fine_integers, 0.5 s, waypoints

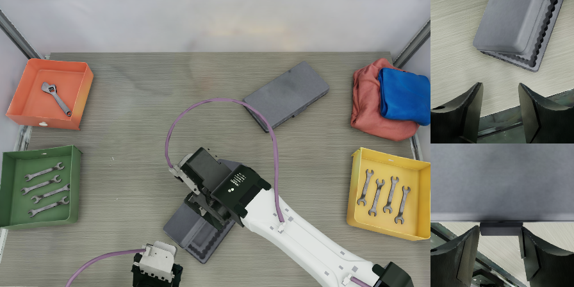R 262 -21 126, 14 20 -97, 80 -60 -1, 48. L 143 103 118, 76 -23 -61, -28 -96 2, 45. Camera 135 -7 863, 37 1 -93, 1 -100 0
26192,-2075,12586,-26932,-13418,-3248,4809,14342,10269,11784,26724,-3706,13081,4526

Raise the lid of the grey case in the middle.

32654,7558,15730,-26018,-13595,-4731,4550,14869,10232,12293,26527,-3419,13546,4440
